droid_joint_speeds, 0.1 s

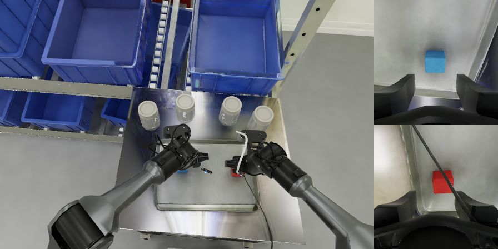R joints 35 101 -76 -9 60 37, 323 -127 90, 22 0 -98, -3 100 0, 61. L joints -38 107 -81 11 62 -55, 323 88 94, 22 4 -97, -18 98 -1, 61. Camera 73 58 819, 48 3 -88, 7 -100 1

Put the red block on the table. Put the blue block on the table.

[0.04, 0.20, 0.00, 0.06, -0.20, -0.01, 0.30, 0.03, 0.12, 0.17, -0.01, -0.27, -0.03, 0.30]
